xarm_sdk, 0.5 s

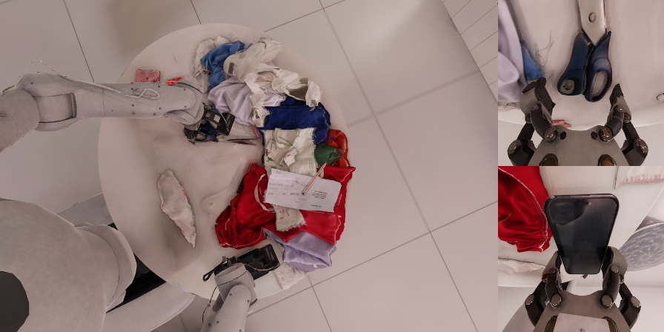R 288 -185 45, 1 0 -100, -1 -100 0, 81. L 363 295 9, 0 0 -100, -70 -72 0, 105. Camera 395 -33 1107, 6 12 -99, 90 -43 0
right.set_servo_cartesian([288.0, -185.0, 44.9, -179.9, -0.3, -0.8])
right.set_gripper_position(570)
left.set_servo_cartesian([362.9, 295.2, 8.5, 180.0, -0.1, -44.2])
left.set_gripper_position(743)

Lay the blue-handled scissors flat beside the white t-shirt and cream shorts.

right.set_servo_cartesian([284.6, -129.0, 79.3, -180.0, -7.2, 3.1])
right.set_gripper_position(279)
left.set_servo_cartesian([362.8, 293.8, 46.6, 180.2, -0.7, -42.0])
left.set_gripper_position(745)
